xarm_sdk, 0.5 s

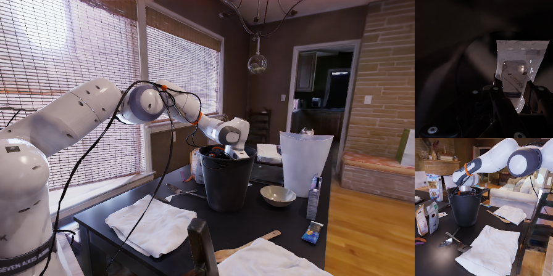R 718 -6 84, -17 16 -97, 86 50 -7, 28. Camera 9 -600 524, 69 69 -20, 71 -71 1
arm.set_servo_cartesian([718.3, -5.6, 83.6, -175.9, -12.7, 119.5])
arm.set_gripper_position(271)

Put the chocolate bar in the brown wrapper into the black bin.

arm.set_servo_cartesian([717.8, -5.8, 82.7, -175.9, -12.7, 119.5])
arm.set_gripper_position(427)
